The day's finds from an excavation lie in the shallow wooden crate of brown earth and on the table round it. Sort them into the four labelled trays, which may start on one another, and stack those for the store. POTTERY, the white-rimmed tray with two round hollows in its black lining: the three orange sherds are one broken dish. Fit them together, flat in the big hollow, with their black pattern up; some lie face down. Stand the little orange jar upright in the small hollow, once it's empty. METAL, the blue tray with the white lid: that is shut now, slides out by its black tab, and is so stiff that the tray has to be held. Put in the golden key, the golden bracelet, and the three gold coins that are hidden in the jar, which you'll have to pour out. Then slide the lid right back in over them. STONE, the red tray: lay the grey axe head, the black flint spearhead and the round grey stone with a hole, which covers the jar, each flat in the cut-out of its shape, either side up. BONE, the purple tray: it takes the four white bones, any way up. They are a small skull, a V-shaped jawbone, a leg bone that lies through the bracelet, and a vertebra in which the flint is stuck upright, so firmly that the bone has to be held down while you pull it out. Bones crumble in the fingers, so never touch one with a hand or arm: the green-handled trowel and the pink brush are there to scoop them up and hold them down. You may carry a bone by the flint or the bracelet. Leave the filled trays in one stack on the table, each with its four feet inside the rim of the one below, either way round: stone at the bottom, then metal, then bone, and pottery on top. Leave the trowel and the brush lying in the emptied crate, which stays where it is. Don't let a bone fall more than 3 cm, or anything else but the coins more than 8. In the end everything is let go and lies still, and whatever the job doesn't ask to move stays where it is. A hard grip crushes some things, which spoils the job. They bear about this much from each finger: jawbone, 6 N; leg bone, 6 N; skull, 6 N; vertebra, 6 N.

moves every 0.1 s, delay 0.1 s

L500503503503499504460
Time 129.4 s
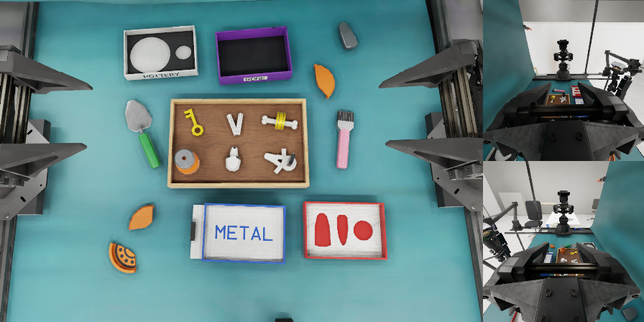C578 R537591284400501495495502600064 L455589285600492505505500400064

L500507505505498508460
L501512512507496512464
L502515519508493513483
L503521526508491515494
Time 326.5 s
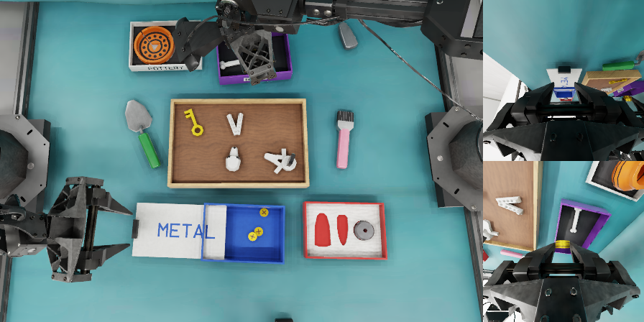C578 R506657331518598503471502596032 L449650246548588495507502600047

R498490468502485500490
R498491466502483501490
R499491471502486501490
R497491466502484501490
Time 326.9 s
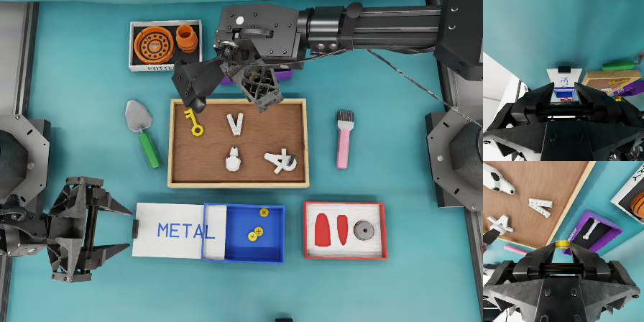C578 R506656319519598508453501588032 L449650246548588495507502600047

R498491465503483500490
R498492471502486500490
R498492467502485500490
R498492466502483500490
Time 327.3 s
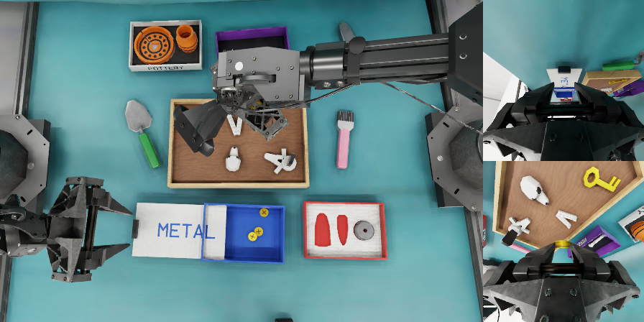C578 R505656308519597514438501578032 L449650246548588495507502600047

R499493472502485501490
R497493468502484501490
R498493465502483500490
R498492471502486500490
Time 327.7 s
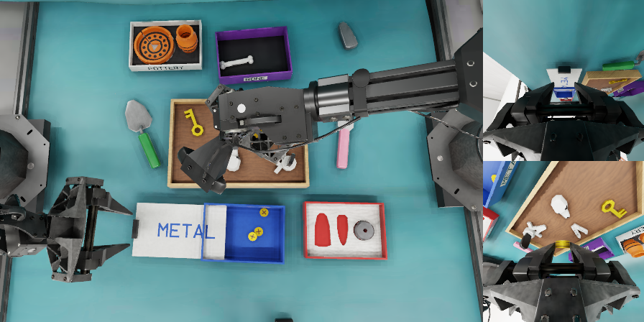C578 R505656297517597519424500566032 L449650246548588495507502600047

R499493467502484500490
R499492465503482500490
R499493472502486500490
R499493467502485500490
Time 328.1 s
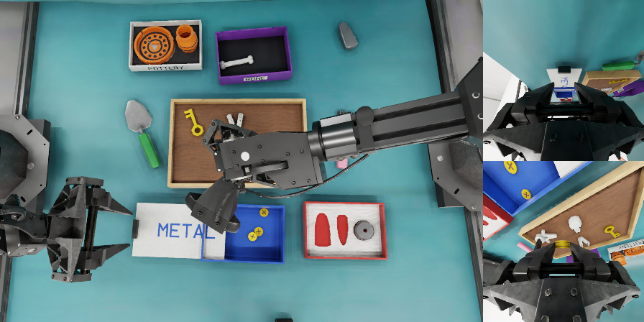C578 R504656285514596524413500550032 L449650246548588495507502600047

R498493466502483500490
R498494472502486500490
R497494467502485500490
R496494467503484500490
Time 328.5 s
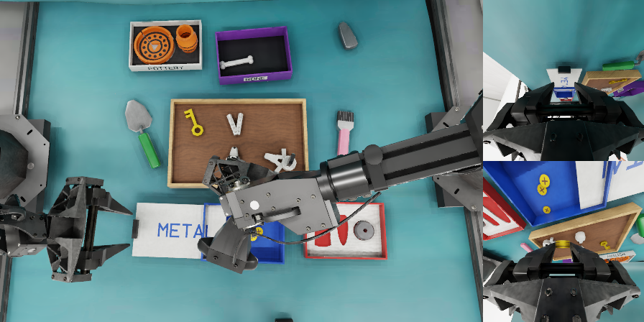C578 R505655274511595529406501533032 L449650246548588495507502600047

R496496470502486500490
R497502472502488499490
R496505479502490499490
R496506482502491499490
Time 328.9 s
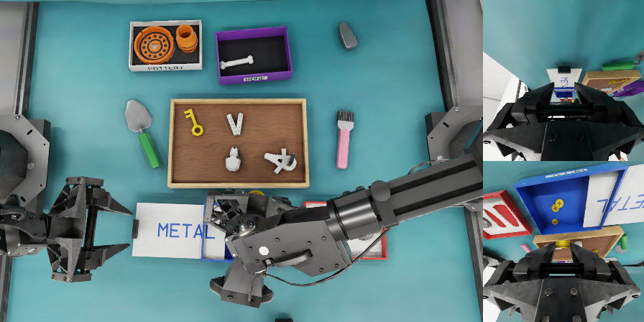C578 R504655264507594533402501518032 L449650246548588495507502600047

R496504485501493500490
R497506490501495500490
R497506494500497501490
R497507495500497501490
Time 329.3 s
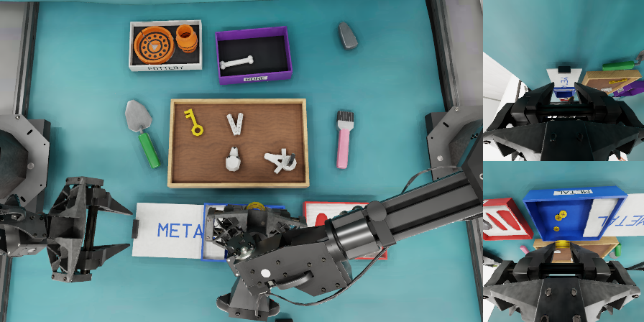C578 R504657260506594535401502511032 L449650246548588495507502600047

R498507496
R499508496
R499508497
R500507499
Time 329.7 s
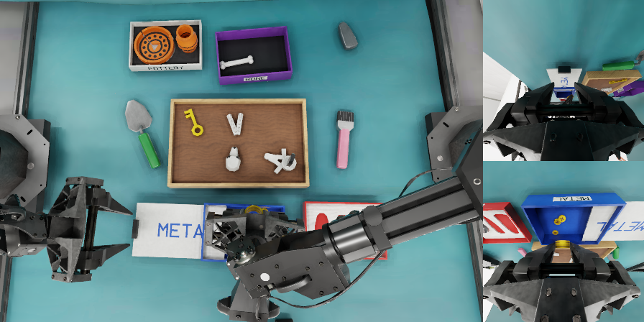C578 R503660258505594535400502509032 L449650246548588495507502600047

R499504499
R500503499
hold
hold
